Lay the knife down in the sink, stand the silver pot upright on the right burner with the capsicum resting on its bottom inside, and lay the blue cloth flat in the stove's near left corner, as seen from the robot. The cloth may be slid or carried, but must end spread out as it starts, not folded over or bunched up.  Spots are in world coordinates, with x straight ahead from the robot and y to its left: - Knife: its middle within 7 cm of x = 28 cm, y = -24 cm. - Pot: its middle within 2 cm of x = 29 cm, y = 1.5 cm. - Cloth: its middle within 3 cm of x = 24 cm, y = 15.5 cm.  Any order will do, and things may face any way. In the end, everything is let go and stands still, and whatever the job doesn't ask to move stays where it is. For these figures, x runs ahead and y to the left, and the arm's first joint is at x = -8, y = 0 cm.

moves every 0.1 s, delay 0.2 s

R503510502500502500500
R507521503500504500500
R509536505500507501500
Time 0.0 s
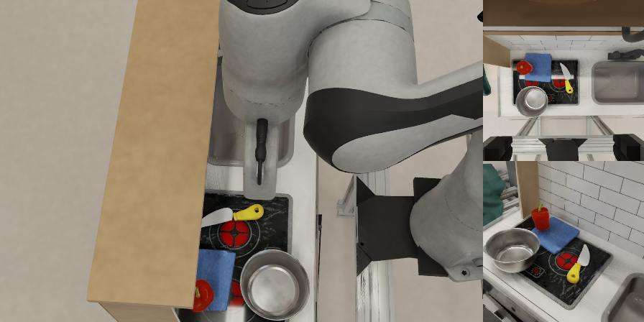C565 R508669336502600499506501600078e622582330

R510548507500509501500
R510552507500509500500
R507554507500508500500
R503555506500508499500
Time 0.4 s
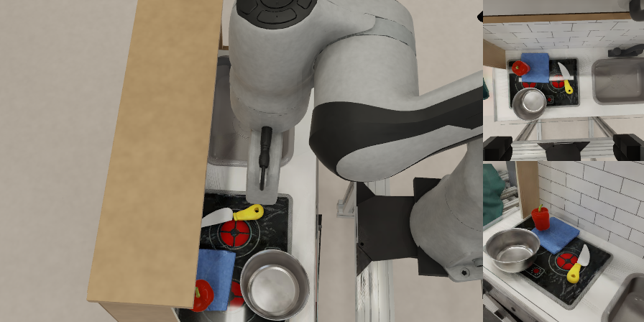C565 R510679337500600499511501599078e620581330

R500555506500508499500
R498557506500507498492
R496558505500506498492
R495558505500506498500
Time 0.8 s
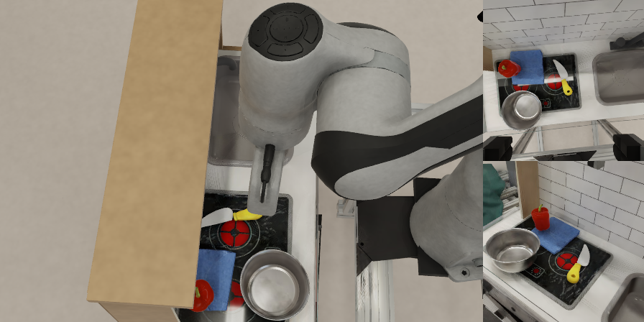C565 R511692338499600500517501599069e611579330

R494558505500506498500
R494558505500505498500
R494558505500505498500
R493558505500505498500
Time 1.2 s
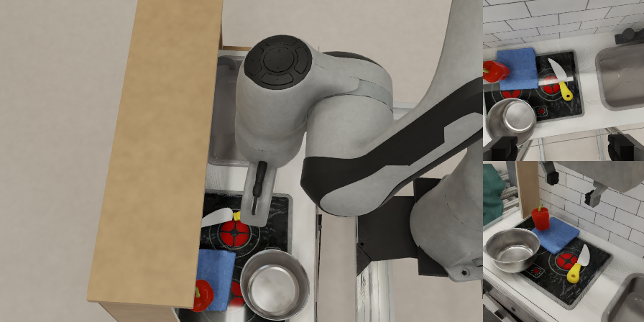C565 R509707340498600500520501598070e593576331

R492558505500504498500
R489557505500504498500
R490543504500503498500
R490541504500503498495
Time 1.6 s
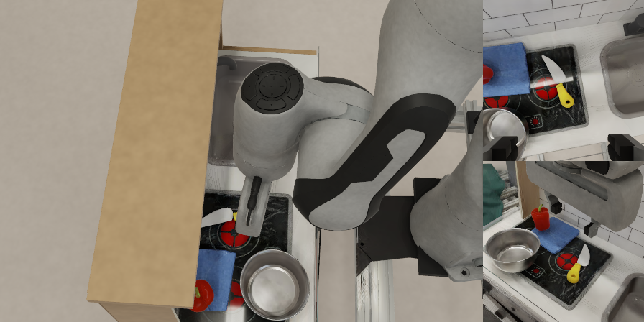C565 R508723341498600500523501597069e572578334

R490536504500502498495
R491533504
R492531505
R494528505
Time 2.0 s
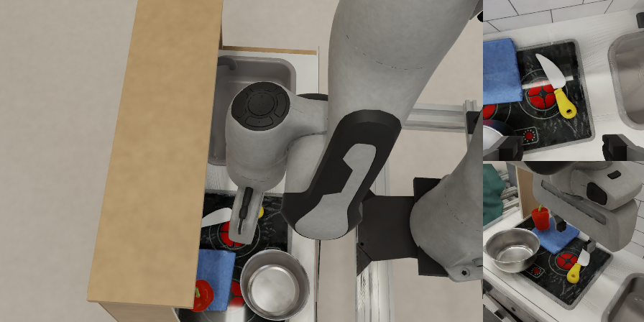C565 R506731341499600500524500597063e559582335

R495522504
R496519504
R496517504
R496516504
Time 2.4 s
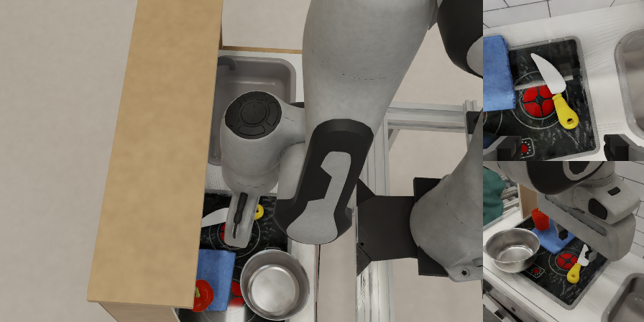C565 R505737342500600500524500597063e551586336

R497516504
R497517504
R497516504
R498514503
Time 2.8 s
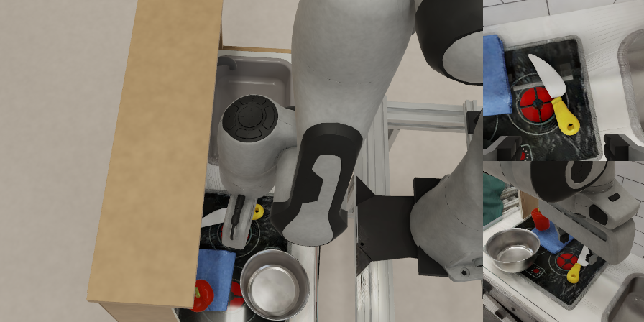C565 R504739342500600500524500597063e548588337

R498511503
R499509503
R499507503
R499506503
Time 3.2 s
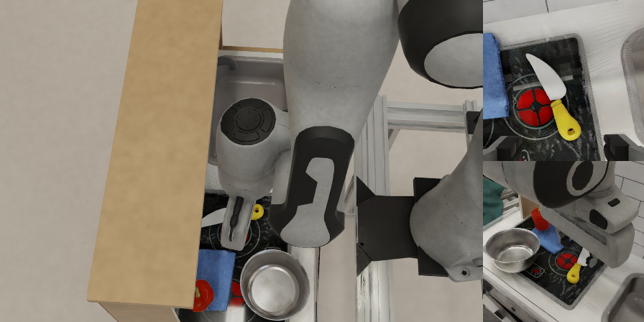C565 R504741342500600500524500597063e546589337

R499506503
R500506502
R500505502
R500504501
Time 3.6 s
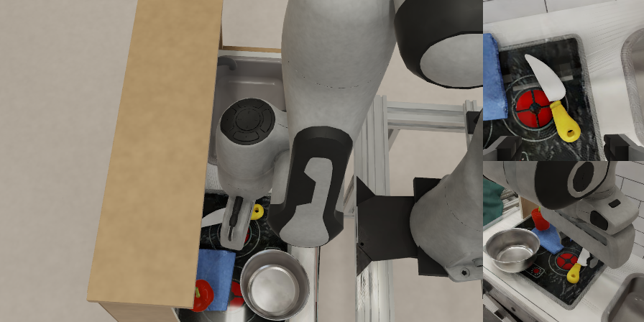C565 R503741343500600500525500597063e545590337

hold
hold
R500498499
R500498499
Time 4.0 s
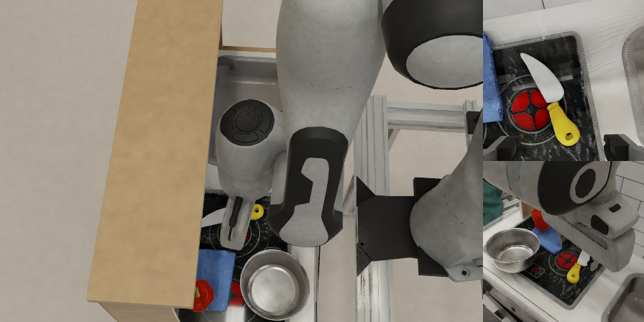C565 R503743343500600500525500597063e543591338

R500498499
R500498499
R500498499
R500498499
R500498499
R500498500
R500498499
R500498499
R500498500
R500498499
R500498500
R500498499
R500506499
R499515499500499500500
R498522499
R498529499500498500500
R498532499
R498532500500497499500
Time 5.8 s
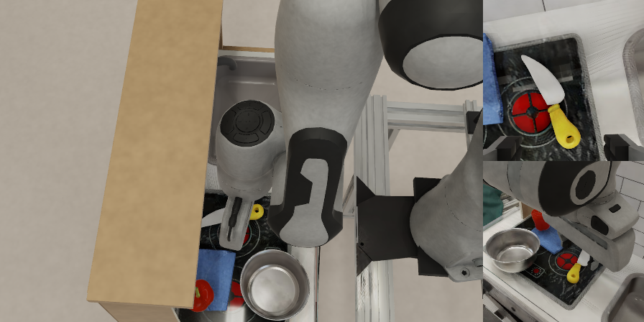C565 R503744343499600500525500597063e541593338

R498529500
R498525501
R498523501
R498521501
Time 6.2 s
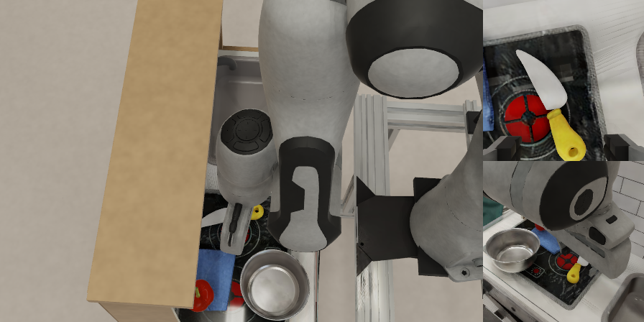C565 R503749342500600500524500597063e536597339

R498521501500497499500
R499519501
R499517501500497500495
R500515501500498500495
